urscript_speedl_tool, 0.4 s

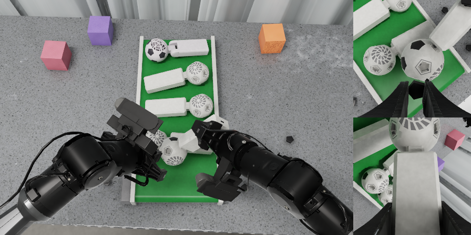R 55 633 265, -48 60 64, -74 -67 7, 44. L -55 651 225, 42 84 33, 79 -16 -60, 18. Camera 850, -1 91 42, 100 1 0

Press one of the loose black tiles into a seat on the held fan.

speedl(in_tool([0.000, 0.000, 0.000, 0.00, 0.00, 0.00]), a=5) # right
rq_move(255) # right
speedl(in_tool([-0.001, 0.000, 0.026, 0.00, -0.07, 0.00]), a=5) # left
rq_move(222) # left
